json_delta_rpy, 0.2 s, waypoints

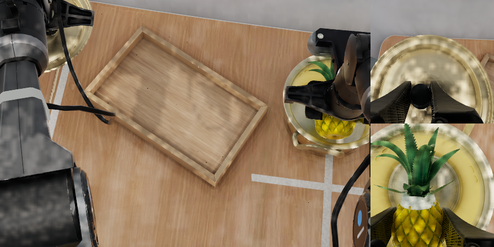R 362 -143 70, 18 0 -98, 4 -100 0, 53. L 397 301 182, 48 19 -86, 10 -98 -16, 23. Camera -53 22 911, 40 6 -92, 15 -99 0

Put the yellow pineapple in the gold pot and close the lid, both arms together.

{"right": {"position": {"x": -2.0, "y": -0.3, "z": -26.0}, "rotation": {"roll": -0.3, "pitch": 0.8, "yaw": -0.5}, "grip": 0.67}, "left": {"position": {"x": -0.4, "y": -0.3, "z": -0.4}, "rotation": {"roll": 0.0, "pitch": 0.0, "yaw": 0.1}, "grip": 0.16}}
